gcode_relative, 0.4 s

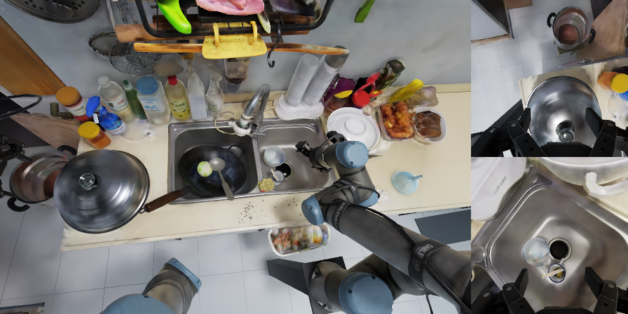R 466 -331 64, 35 -4 -94, -74 -62 -25, 88. L 421 541 302, 1 9 -100, 98 -21 0, 87. Camera 183 69 863, 37 -13 -92, -15 -99 8

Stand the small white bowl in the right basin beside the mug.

T1 G91 G1 X-6.8 Y-5.7 Z24.1
T2 G91 G1 X0.0 Y0.0 Z0.0 A0.0 B0.0 C0.0 S87.6
